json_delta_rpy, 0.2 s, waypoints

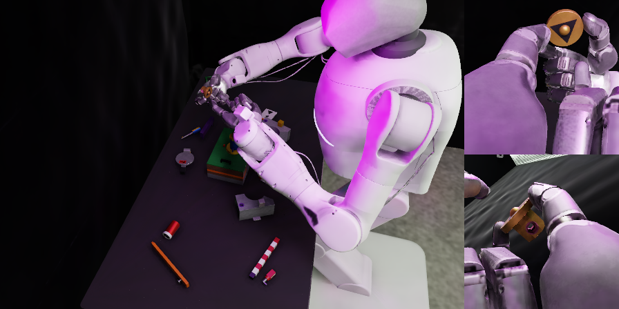R 511 -13 288, -29 78 55, -32 -62 72, 36, tips -51 -71 201, -49 -117 200, -28 -77 98, -6 -78 91, 12 -85 82. L 476 6 281, 85 -40 35, -33 -91 -23, 39, tips -50 73 197, -48 121 197, -26 79 99, -6 81 93, 13 87 83. Camera 227 890 994, 16 -67 -72, -97 -22 0

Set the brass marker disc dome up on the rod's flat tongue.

{"right": {"position": {"x": -0.2, "y": 0.1, "z": -0.1}, "grip": 0.00, "thumb": {"thumb_x": -0.1, "thumb_y": 0.2, "thumb_z": 0.0}, "index": {"index_x": -0.1, "index_y": -0.2, "index_z": 0.1}}, "left": {"position": {"x": 6.6, "y": -2.5, "z": 0.9}, "rotation": {"roll": -0.3, "pitch": -0.2, "yaw": -0.5}, "grip": 0.56, "thumb": {"thumb_x": -2.5, "thumb_y": -5.6, "thumb_z": 0.9}, "index": {"index_x": -2.5, "index_y": 6.6, "index_z": 1.1}}}
